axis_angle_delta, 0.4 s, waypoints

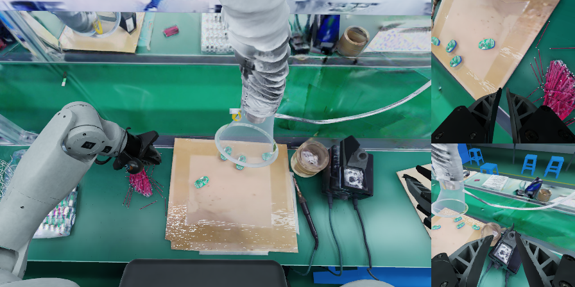R 251 -405 309, 74 32 -59, 38 -93 -2, 38. L 336 157 85, 1 -46 -89, -52 76 -40, 12. Camera 110 -11 840, 35 1 -94, 2 -100 0

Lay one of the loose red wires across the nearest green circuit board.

right position: 0.0 0.0 0.0; gripper: 3.8
left position: 1.1 -0.7 -1.6; rotation: 0.47 -0.25 -0.85 24.4; gripper: 1.2
